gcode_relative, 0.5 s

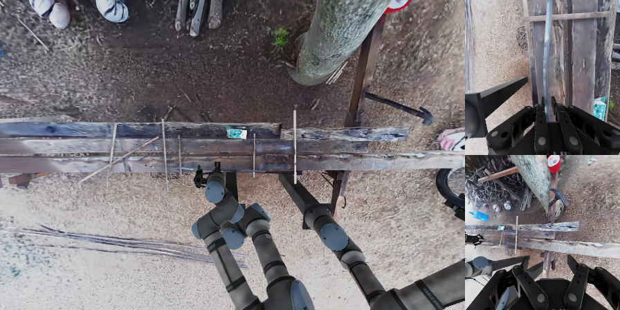R 288 -575 400, 32 38 -87, 12 -93 -36, 88. L 305 320 66, 0 1 -100, 100 -6 0, 19. Camera 618 251 1147, -21 -1 -98, -1 -100 1

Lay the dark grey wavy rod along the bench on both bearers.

T1 G91 G1 X0.0 Y0.0 Z0.0 A0.0 B0.0 C0.0 S87.6
T2 G91 G1 X0.3 Y-0.8 Z-1.0 A0.0 B0.0 C-0.2 S0.4
